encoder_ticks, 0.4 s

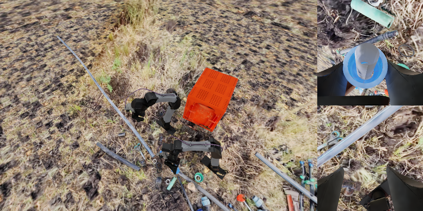R joints -23 75 99 -80 10 14, 230 -390 304, 44 -38 -81, -64 -77 2, 68. L joints -53 104 85 -65 -34 18, 278 72 135, 50 27 -82, -78 -27 -57, 52. Camera 557 176 1324, -42 -42 -81, -71 70 0
1792,2903,3171,1140,2167,2202,68,1440,3235,3018,1309,1657,2250,52

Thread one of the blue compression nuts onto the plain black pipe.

1792,2903,3171,1140,2167,2202,68,1508,3054,2809,1424,1685,2377,11
